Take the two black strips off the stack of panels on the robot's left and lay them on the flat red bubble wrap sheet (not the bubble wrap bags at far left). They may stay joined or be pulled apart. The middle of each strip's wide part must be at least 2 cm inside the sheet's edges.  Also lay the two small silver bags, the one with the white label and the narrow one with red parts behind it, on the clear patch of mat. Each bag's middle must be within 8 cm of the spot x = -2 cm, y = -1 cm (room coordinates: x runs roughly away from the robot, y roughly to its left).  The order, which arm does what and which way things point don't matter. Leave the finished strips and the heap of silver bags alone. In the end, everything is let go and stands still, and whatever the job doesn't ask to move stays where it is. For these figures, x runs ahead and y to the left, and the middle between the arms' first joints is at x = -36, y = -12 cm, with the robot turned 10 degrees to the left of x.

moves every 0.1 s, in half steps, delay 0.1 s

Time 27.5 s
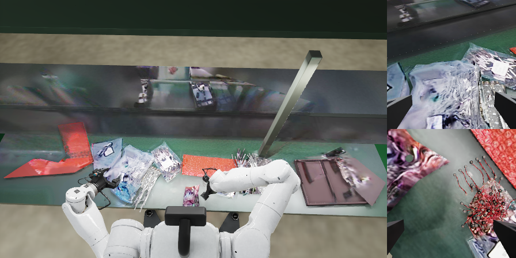C557 R523828360483597515563499578089e582706333 L390785371532558575591502460090e414776264

R573510523498468495500
R568508523497468497500
R545504517499482497500
R539504515499486497500
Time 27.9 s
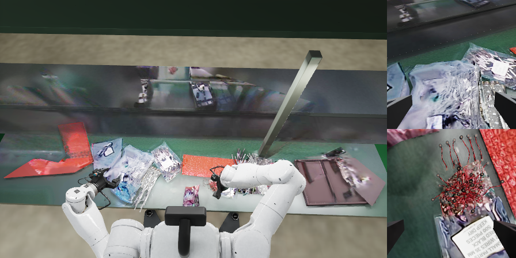C557 R536830364484598510545499589089e584702331 L390785371532558575591502460090e414776264

R536504513498478499500
R540504517501480498500
R529502513501488498500
R525502508499490497500
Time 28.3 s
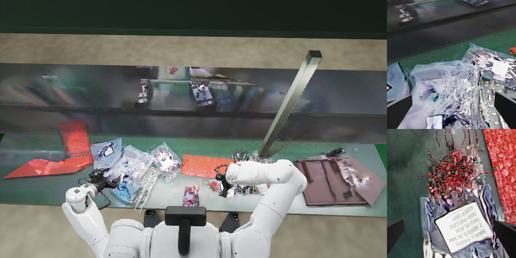C557 R543831365483598506531500595089e583701331 L390785371532558575591502460090e414776264

R518500510500490500500
R516500509500492500500
R515500506500492500500
R514500508501494498500
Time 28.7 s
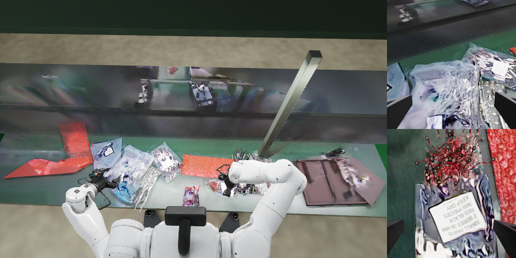C557 R546831366483598504525500597089e583701331 L390785371532558575591502460090e414776264

R514500508501494498500
R512500507500494500500
R510500507500494500500
R505498504
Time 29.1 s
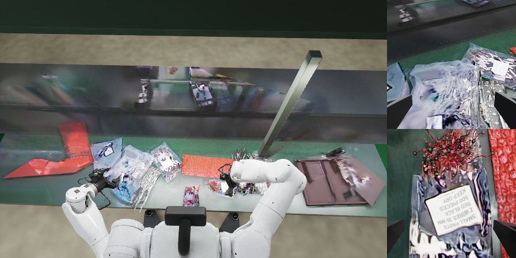C557 R548832367483599503521501598089e583701331 L390785371532558575591502460090e414776264

hold
hold
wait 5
R496518500500496500500
R494532499500492500500
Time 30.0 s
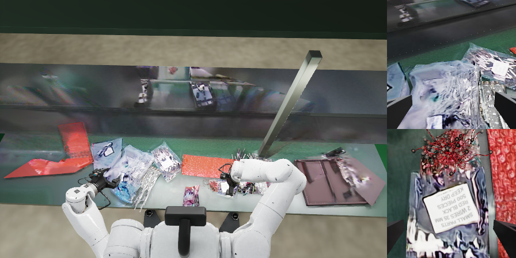C557 R548832367483599503519500598089e582701332 L390785371532558575591502460090e414776264

R492536499500490500500
R493520501
R496516500
R497518503
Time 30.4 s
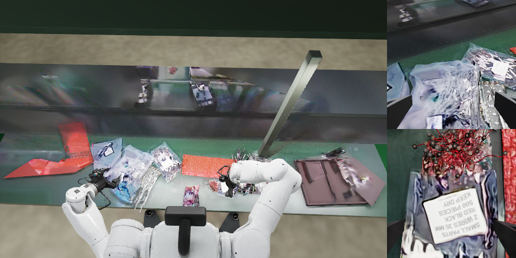C557 R547838367483599502515500599089e580705334 L390785371532558575591502460090e414776264

R497518501
R497514503
R497512503
R497512501
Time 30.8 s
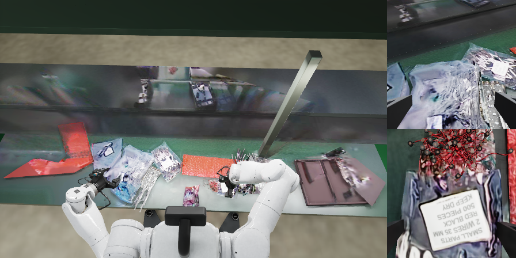C557 R547841367483599502515500599089e579708334 L390785371532558575591502460090e414776264

R497514501
R497512501
R497506503
R498502504
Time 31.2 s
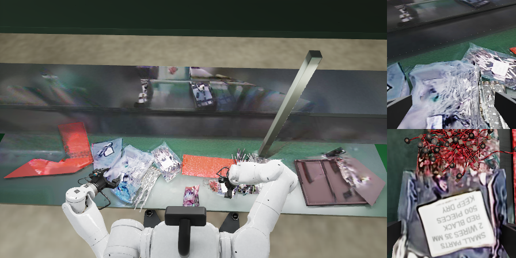C557 R547842367483599502515500599089e579709335 L390785371532558575591502460090e414776264

hold
hold
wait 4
R498502499500500500495
R498504499500500500495
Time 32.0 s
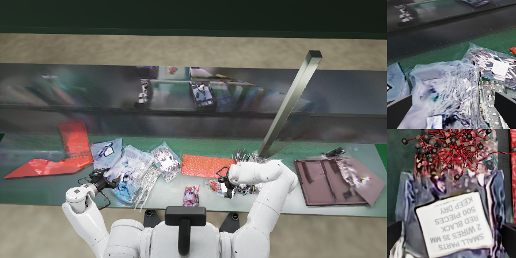C557 R546843367483599502515500599087e579709335 L390785371532558575591502460090e414776264

R500502500500500500494
R502500501500500500494
R500500500500500500494
R500500500500500500494
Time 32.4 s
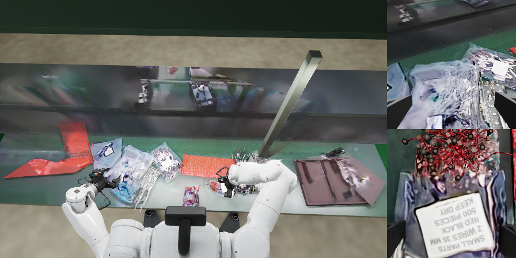C557 R546843367483599502515500599081e579710335 L390785371532558575591502460090e414776264

R500500500500500500495
R500500500500500500495
R500492500500500500507
R500486500
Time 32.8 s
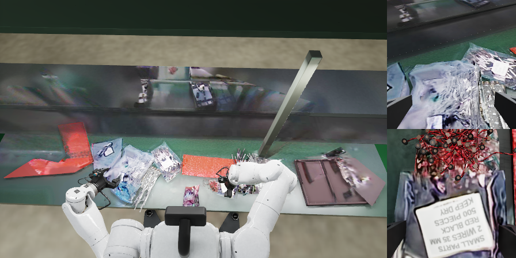C557 R546842367483598502515500599081e579709335 L390785371532558575591502460090e414776264

R502488501
R504496500
hold
hold
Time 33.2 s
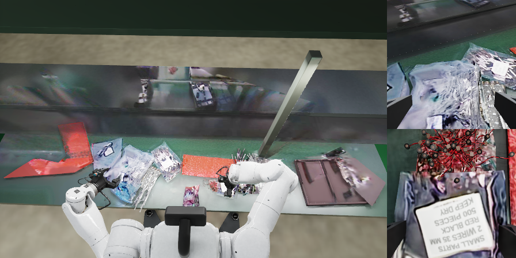C557 R546841367483598502515500599081e580707334 L390785371532558575591502460090e414776264

R503480499
R501460498
R474450500
R450450496500496500500
R430468496499494502500
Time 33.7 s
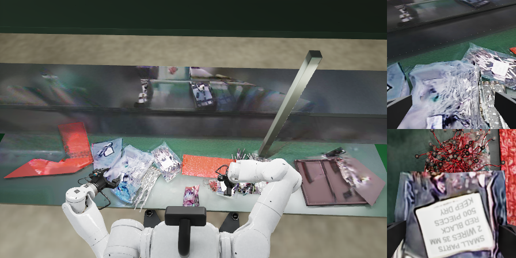C557 R540832367483599502514501599081e579703334 L390785371532558575591502460090e414776264

R425488496502494501500
R436500492
R435502489497494501500
R430500491497494501500
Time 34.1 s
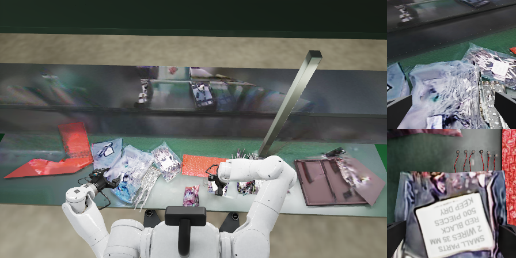C557 R528831366483599502511500599081e574703337 L390785371532558575591502460090e414776264

R437498495
R437500495500496500500
R431502492500494500500
R435500494502494501500
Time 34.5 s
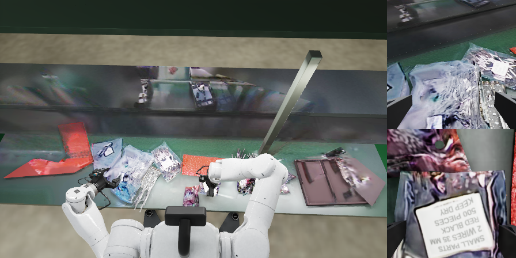C557 R513831364483599501507500600081e567705340 L390785371532558575591502460090e414776264

R437500495500496500500
R431500494500494500500
R437500495
R437500495499496502500
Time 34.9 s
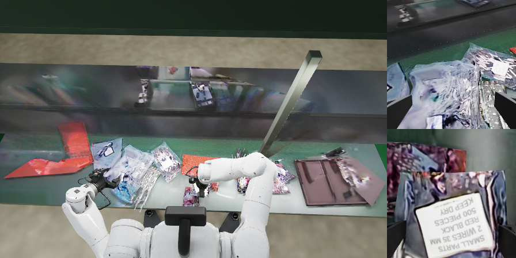C557 R501831363483599501503500600081e559708343 L390785371532558575591502460090e414776264

R431500494500496500500
R435500494500496500500
R436500492499494502500
R433500495500494500500
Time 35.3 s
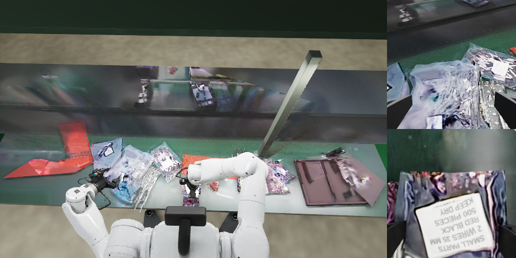C557 R490831362483599500501500600081e551711345 L390785371532558575591502460090e414776264

R437500495
R436500492500496500500
R431502492500494500500
R436502492
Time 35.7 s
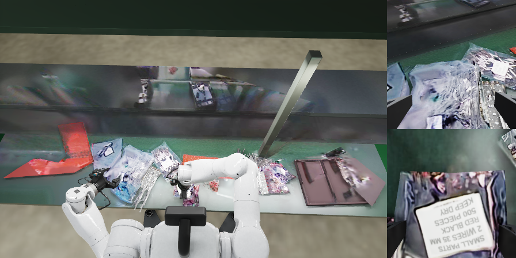C557 R476831361483599500497500600081e542714345 L390785371532558575591502460090e414776264

R452516495
R462528497500498500500
R469528495
R477522499
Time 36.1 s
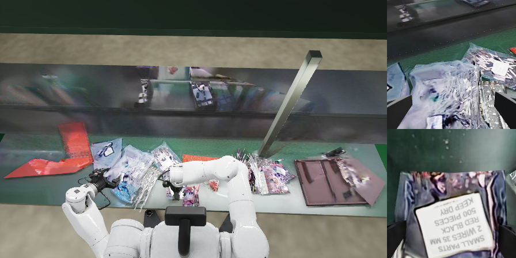C557 R467835360483599499495500600081e535719345 L390785371532558575591502460090e414776264

R486516498
R490516498
R494516498
R499516497
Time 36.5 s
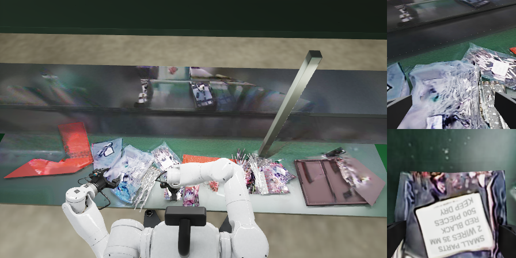C557 R465839360483599499495500600081e531722344 L390785371532558575591502460090e414776264

R498514499
R498514499
R496512498
R498512499
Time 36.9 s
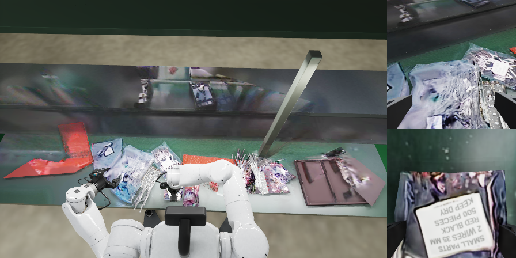C557 R464841360483599499495500600081e530724343 L390785371532558575591502460090e414776264

R498508499
R501504498
hold
hold
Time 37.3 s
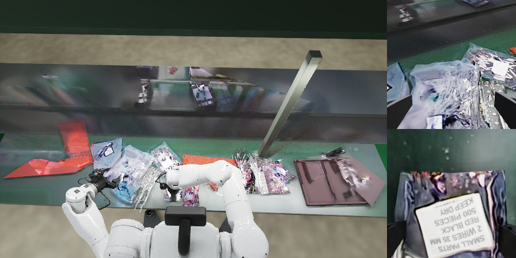C557 R464842360483599499495500600081e529725343 L390785371532558575591502460090e414776264

hold
R500502500498498499514
R500502500498498499510
R499500502500500500506
hold
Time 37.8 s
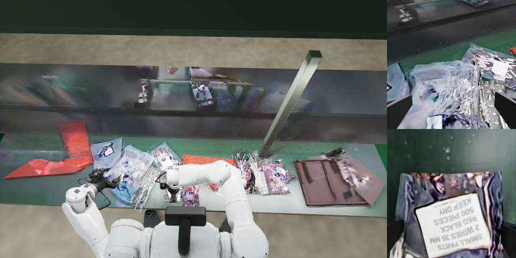C557 R464842360483599499495501600089e529724343 L390785371532558575591502460090e414776264

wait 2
R500480500
R500460500
R513434501501504507500
R525420498503508514500
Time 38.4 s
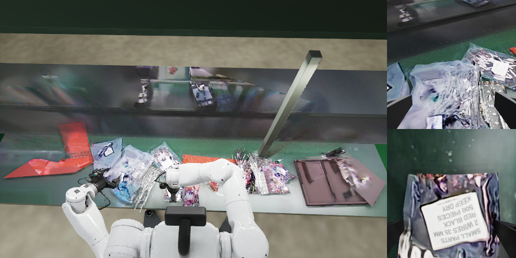C557 R466833359480598499496500600089e538718344 L390785371532558575591502460090e414776264

R554426495502510516500
R572436490500508515500
R584440488499508513500
R584440488501508513500
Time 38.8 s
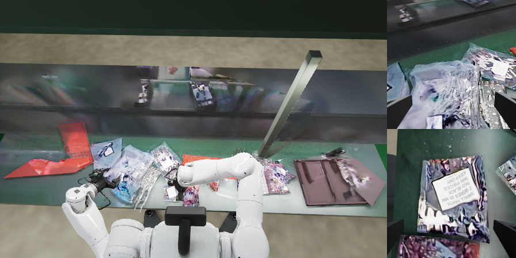C557 R480819357469595501502499600089e559708342 L390785371532558575591502460090e414776264

R584442488503510514500
R584442488501510513500
R584442488500510515500
R583442490502510516500
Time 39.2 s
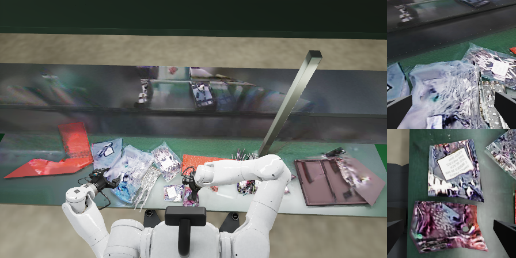C557 R494809355461592504508499600089e578701333 L390785371532558575591502460090e414776264

R584442488501510513500
R584440488501510513500
R583440490503510514500
R581442489502510516500
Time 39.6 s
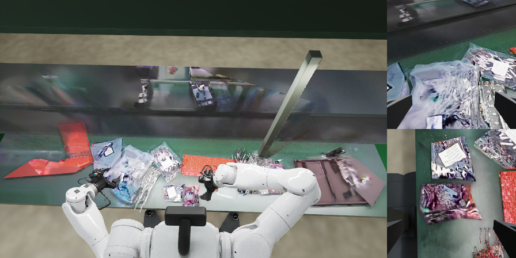C557 R512797353452587507513499599089e598697314 L390785371532558575591502460090e414776264

R576444490502510516500
R576446491503512514500
R559454495502510512500
R542464499500508511500
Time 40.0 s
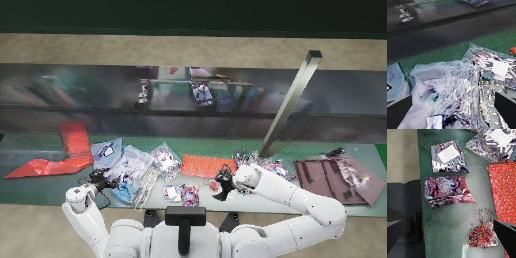C557 R527786350444582511519500598089e610702291 L390785371532558575591502460090e414776264

R522482501502504505500
R507494503
hold
hold
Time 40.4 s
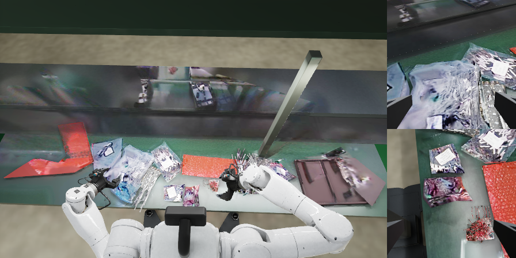C557 R529784350443581512521500598089e612706285 L390785371532558575591502460090e414776264

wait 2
L508518501496500500500e504502500
L528562506485496500500e520506498
L559614506473494501500e538512497
L590646500463496504500e554516495
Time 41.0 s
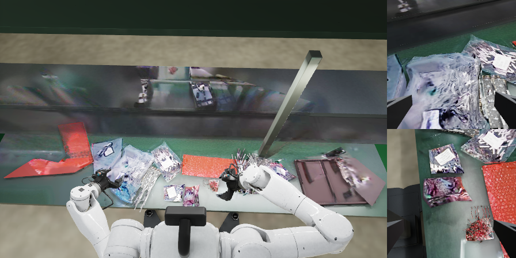C557 R529784350443581513521500598089e612706284 L395797372528566570593500462090e418777264

L613656490460498507500e563514495
L624640486465502511500e566512494
L621612483473504512500e561508494
L600578485480504511500e551504494
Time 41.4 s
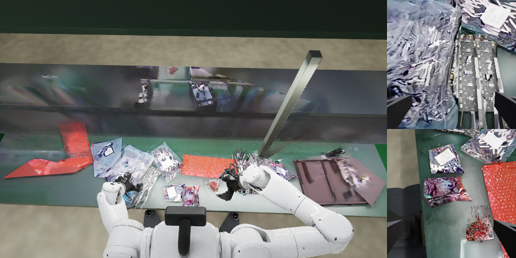C557 R529784350443581513521500598089e612706284 L419827370520584550593500464090e430779263

L566544487489504506500e532502496
L528516495e513500499
L506506496
hold
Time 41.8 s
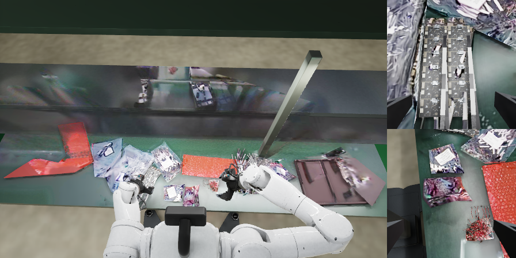C557 R529784350443581513521500598089e612706284 L425831369519586547593500462090e435780262

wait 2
L504518502497500501494
L505534504500500500494
L507534509
L505528509e527504518
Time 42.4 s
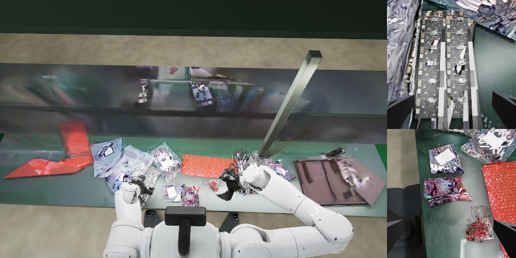C557 R529784350443581513521500598089e612706284 L425837369519587546593500462085e437780263

L502514510e525504517
L498508510
L491508511
L489508510
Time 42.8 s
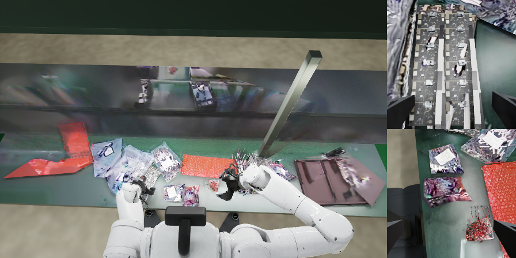C557 R529784350443581513521500598089e612706284 L425840370519587546593500462085e439780265

L492506509
L494502508e512502514
L495502507e514502513
L501504507
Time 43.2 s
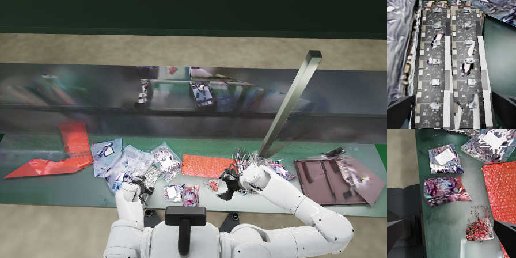C557 R529784350443581513521500598089e612706284 L424841371519587546593500462085e440781267

L500508504
L499506506
L498502504
L498498504
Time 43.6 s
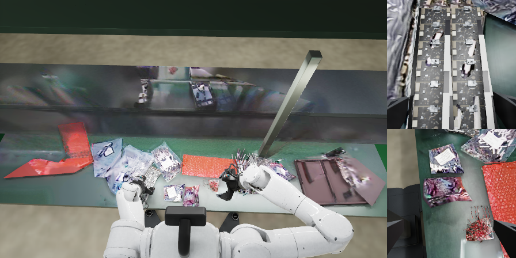C557 R529784350443581513521500598089e612706284 L424842372519587546593500462085e441781268

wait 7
L500500500500500500494
L500500500500500500494
L500500500500500500488
L500500500500500500488
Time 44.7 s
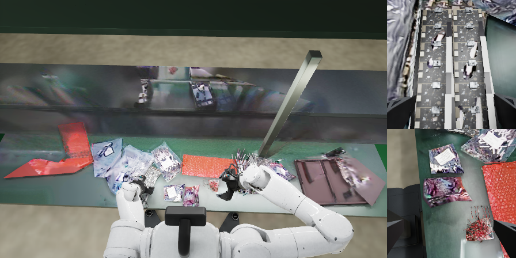C557 R529784350443581513521500598089e612706284 L424842372519586547593500462075e441781268

L500500500500500500488
L500500500500500500488
L500500500500500500494
L500500500500500500494
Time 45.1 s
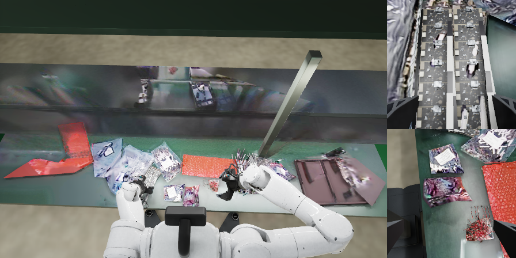C557 R529784350443581513521500598089e612706284 L424842372519586547593500462073e441781268

L500500500500500500494
L500500500500500500504
L500492500
L500484500
L500488500
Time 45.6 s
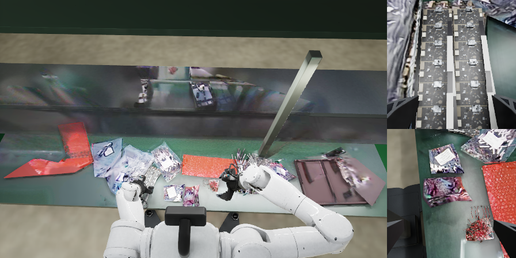C557 R529784350443581513521500598089e612706284 L424841372519586547593500463073e441781268

hold
hold
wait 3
L503488499
L504476502
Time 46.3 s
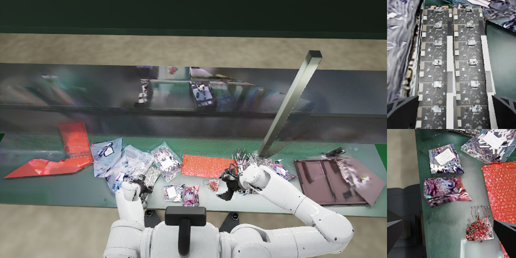C557 R529784350443581513521500598089e612706284 L424839372519586547593500463073e440781268

L503470503
L504470502
L504470502
L504470502e508500506
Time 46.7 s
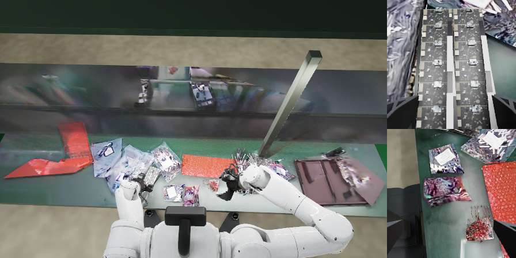C557 R529784350443581513521500598089e612706284 L425833372519586547593500463073e440781268

L504470502e509500508
L507468505
L502480505
L500492504
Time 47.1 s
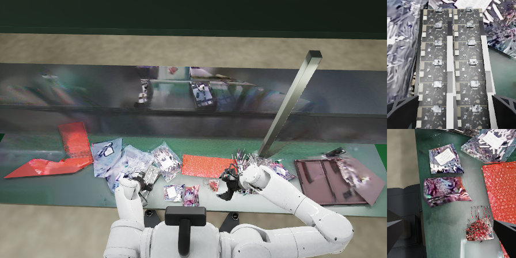C557 R529784350443581513521500598089e612706284 L426828372519587546593500462073e440781268

hold
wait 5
L512502507499502497500e499500508
L545506526501510494500e501502522
L593508551503522488500e503504543
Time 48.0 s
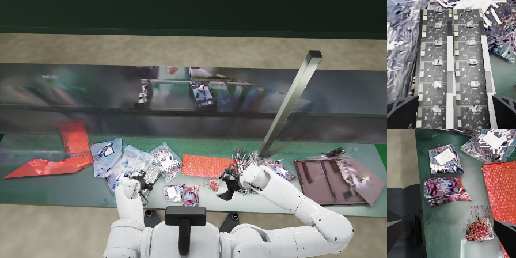C557 R529784350443581513521500598089e612706284 L429829374522586546592498460073e440781271

L639506571505534485500e508502562
L672500581505542483500e512500579
L696492581507548483500e513494591
L706486572507552488500e514486600
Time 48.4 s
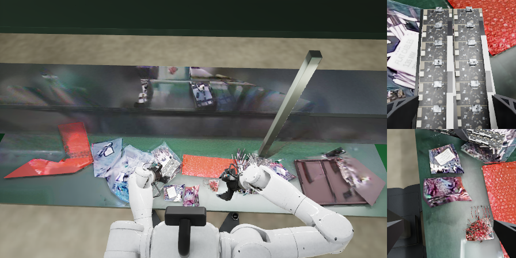C557 R529784350443581513521500598089e612706284 L462830389543581539576490436073e442780285

L703484555508554492500e516478605
L687484542507554499500e516470605
L658488527505552504500e516462603
L625494519506546511500e515456596
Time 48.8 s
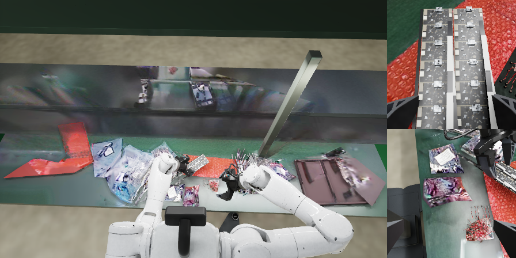C557 R529784350443581513521500598089e612706284 L501829397557579522546491411073e445775304

L591500516506538516500e514454584
L560506513504534515500e513454571
L533506514504526515500e510458559
L516504513503516512500e506468542
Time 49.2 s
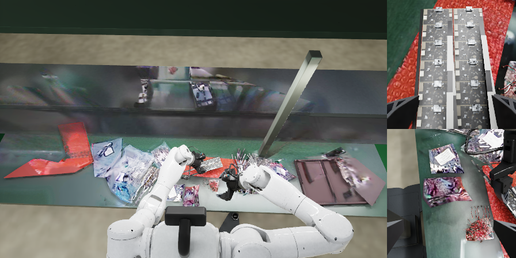C557 R529784350443581513521500598089e612706284 L514830399551585510523498403073e447767319

L507502509503510508500e505480524
L502500505e502492510
hold
L504500500
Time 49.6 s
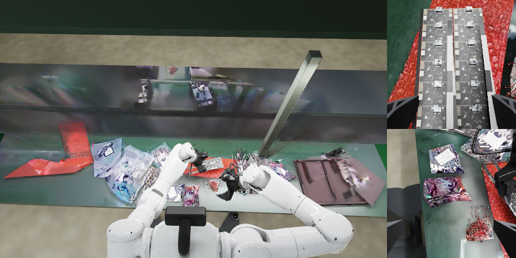C557 R529784350443581513521500598089e612706284 L514831400549587510520500402073e447764323

L504500500
L505500498
L505500498
L503500497
L503500497
L503500497
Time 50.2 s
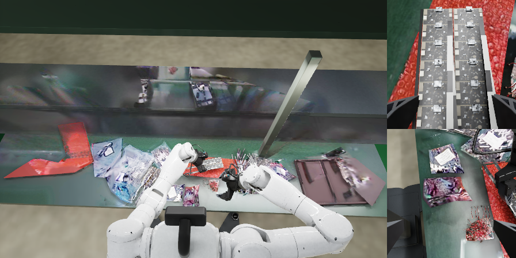C557 R529784350443581513521500598089e612706284 L514830400549587510520500402073e448764323

L503502497
L503502497
L503502497
L503502497
L503502497
L503520497
L503534497
L502524496
L503518499
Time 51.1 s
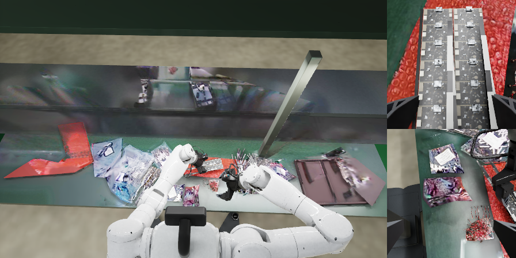C557 R529784350443581513521500598089e612706284 L514835400549587510520500402073e449764323

L504518502
L503518499
L504508502
L504506502
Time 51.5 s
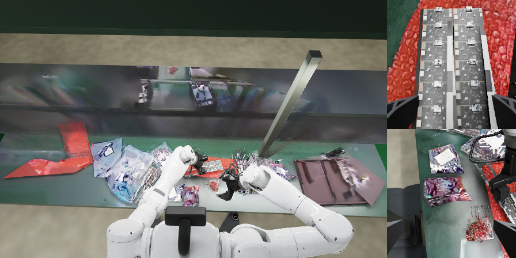C557 R529784350443581513521500598089e612706284 L514839400549587510520500402073e450763323

L504508502
L503510499
L504508500
L504506502
